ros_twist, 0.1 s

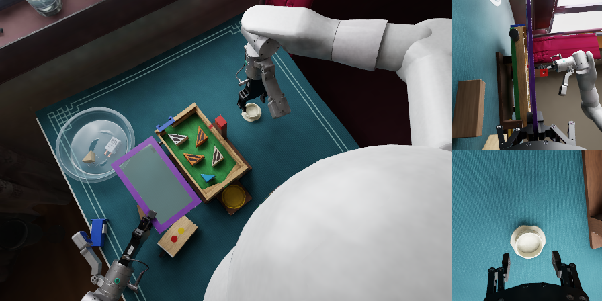R 404 -208 68, -17 8 -98, 6 100 7, 58. L 267 197 83, 53 -85 -3, -1 -4 100, 5. Camera 124 56 916, 22 -14 -97, -52 -86 0

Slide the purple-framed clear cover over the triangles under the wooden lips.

right_twist: {linear: {x: 0.030, y: -0.018, z: -0.015}, angular: {x: -0.29, y: 0.12, z: 0.09}}
right_gripper: {position: 0.058}
left_twist: {linear: {x: 0.000, y: -0.003, z: -0.011}, angular: {x: 0.00, y: 0.00, z: 0.00}}
left_gripper: {position: 0.000}
